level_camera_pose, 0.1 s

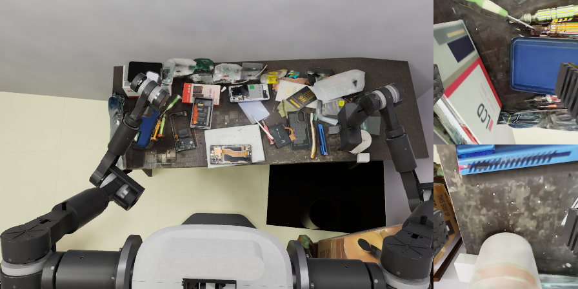R 437 1209 395, 1 100 -4, 3 4 100, 80. L -245 1172 527, -4 97 23, -29 21 -93, 80. Camera 1280, -1 96 29, 100 1 0
R609802349501600496503504600080 L439793382496597523471521407080

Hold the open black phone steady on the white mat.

R610802348 L448794383497596527444521419080
